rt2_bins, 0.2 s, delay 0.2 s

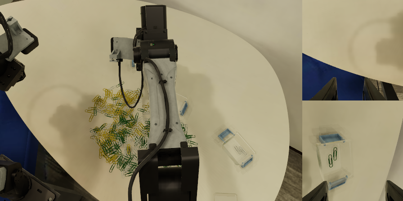R 491 134 117, 41 41 -81, 70 42 57, 64. L 226 333 205, 27 13 -95, -7 -99 -15, 29. Camera 131 -103 799, 32 19 -93, 52 -85 0

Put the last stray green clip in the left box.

0 115 119 133 126 126 127 0 128 128 128 128 128 128 178
